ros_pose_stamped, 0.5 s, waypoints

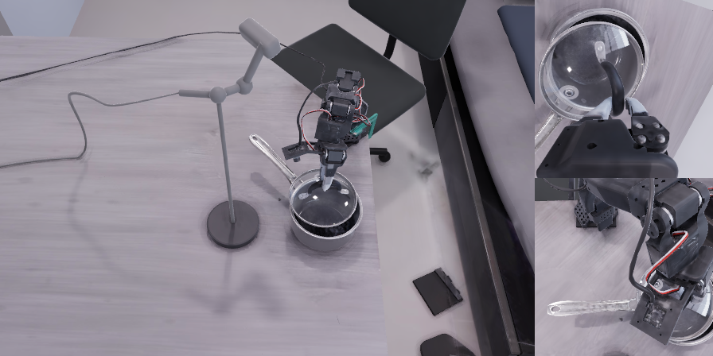R 220 163 158, 40 28 -87, 47 76 46, 13. Camera 653 504 930, -37 -45 -81, -77 64 0
pose: {position: {x: 0.2199, y: 0.1630, z: 0.1576}, orientation: {x: 0.287, y: 0.924, z: 0.199, w: 0.154}}
gripper: {position: 0.0130}

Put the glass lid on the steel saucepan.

pose: {position: {x: 0.2188, y: 0.1732, z: 0.1618}, orientation: {x: 0.269, y: 0.929, z: 0.203, w: 0.151}}
gripper: {position: 0.0000}
